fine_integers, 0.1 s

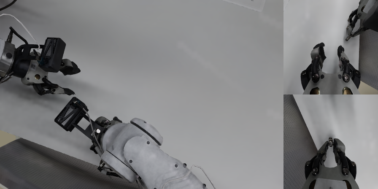R 336 120 61, 15 45 -88, 96 -29 1, 16. L 419 218 115, 14 -81 -58, -98 -17 0, 40. Camera 237 -25 926, 25 9 -96, 34 -94 0
33571,12040,6124,-22512,-16663,-5723,1573,41861,21817,11503,18098,-15151,9369,3972

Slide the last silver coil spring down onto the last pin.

33773,11911,5329,-22551,-16630,-5721,0,41869,21813,11506,18108,-15160,9363,3990
